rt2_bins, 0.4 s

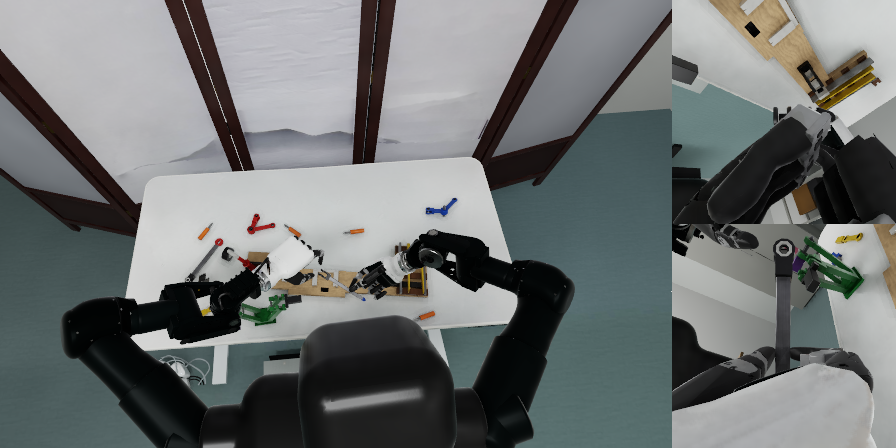R 323 -43 151, -37 92 -14, 46 5 -89, 11, tips -18 143 184, -14 175 188, -25 143 149, -46 148 144, -68 151 138. L 361 39 211, -14 -60 -79, 73 -60 33, 27, tips 44 118 189, 45 184 194, 49 130 149, 69 135 140, 89 138 130. Camera -7 12 1143, 47 -3 -88, -7 -100 0

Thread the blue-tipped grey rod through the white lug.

0 126 128 128 128 129 128 255 128 128 128 128 128 128 128 128 128 128 128 128 128 128 128 128 128 128 128 128 128 169 128 128 128 128 128 128 128 128 128 128 128 128 128 128 128
